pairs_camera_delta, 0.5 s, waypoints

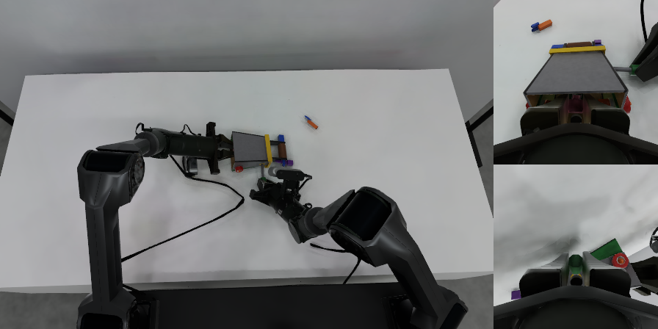R 49 53 982, -39 -39 83, -89 -9 -46, 14. L -34 -39 994, 83 8 56, 11 95 -29, 16. Camera 954, -2 -38 -93

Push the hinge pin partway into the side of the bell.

R: position x=+10 y=+11 z=-10 rotation rx=-0.6 ry=-2.0 rz=+4.3 grip=-14 | L: position x=+12 y=+20 z=-4 rotation rx=-3.7 ry=+2.4 rz=+1.0 grip=-16
